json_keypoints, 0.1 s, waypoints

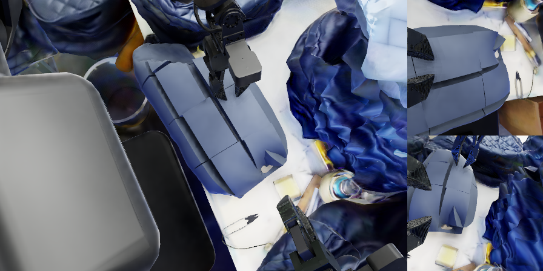R 336 -116 239, 15 72 -67, 35 -68 -65, 41. L 329 152 169, -3 -39 -92, -100 6 1, 23. Camera 179 -51 1001, 7 16 -98, 92 -38 0
{"right": {"points": [318.3, -203.1, 319.5, 325.2, -95.5, 258.5, 346.7, -137.0, 218.7]}, "left": {"points": [332.7, 199.0, 279.0, 307.5, 153.1, 168.9, 350.4, 150.6, 168.5]}}

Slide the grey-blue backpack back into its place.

{"right": {"points": [317.4, -203.2, 319.2, 324.6, -94.8, 259.2, 346.4, -137.4, 218.1]}, "left": {"points": [328.1, 195.3, 268.5, 302.2, 149.3, 158.6, 346.1, 146.8, 158.0]}}
